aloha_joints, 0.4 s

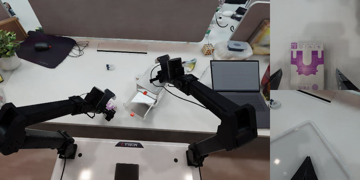R joints 25 83 58 -14 0 -1, 389 -127 168, 70 33 -64, 43 -90 0, 0. L joints -35 68 29 -18 -1 2, 227 147 35, 40 -30 -87, -59 -80 0, 79. Camera -164 -14 828, 55 1 -83, 5 -100 2
[-0.619, 1.194, 0.503, -0.321, -0.023, 0.041, 0.90, 0.432, 1.446, 1.018, -0.237, 0.002, -0.019, 0.00]

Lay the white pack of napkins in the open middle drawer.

[-0.619, 1.245, 0.478, -0.232, -0.028, 0.035, 0.82, 0.436, 1.452, 1.025, -0.265, 0.009, -0.014, 0.00]
